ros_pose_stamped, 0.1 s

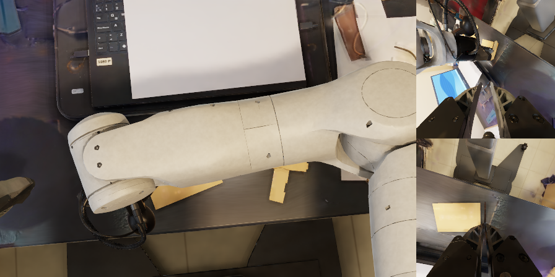R 252 87 55, -1 0 -100, -27 96 0, 2. L 255 217 204, 41 -58 -71, -41 57 -71, 22. Camera 145 -15 951, 20 -2 -98, -10 -99 0
right_pose: {position: {x: 0.2521, y: 0.0868, z: 0.0548}, orientation: {x: 0.136, y: -0.991, z: -0.001, w: 0.004}}
right_gripper: {position: 0.0023}
left_pose: {position: {x: 0.2546, y: 0.2171, z: 0.2038}, orientation: {x: -0.282, y: 0.879, z: -0.365, w: 0.118}}
left_gripper: {position: 0.0223}

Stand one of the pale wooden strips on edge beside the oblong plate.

right_pose: {position: {x: 0.2541, y: 0.0859, z: 0.0549}, orientation: {x: 0.135, y: -0.991, z: 0.001, w: 0.002}}
right_gripper: {position: 0.0000}
left_gripper: {position: 0.0218}
